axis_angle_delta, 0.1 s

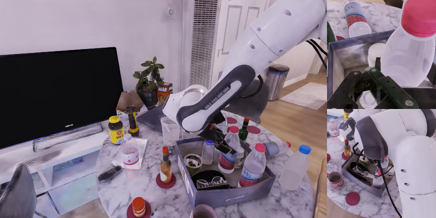R 452 45 144, -62 -53 -58, -65 76 1, 66. Camera 280 617 600, 63 -63 -46, -71 -70 -2

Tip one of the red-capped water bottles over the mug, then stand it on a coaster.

position: -0.9 2.1 4.7; rotation: 0.73 0.65 0.22 4.3; gripper: 2.6
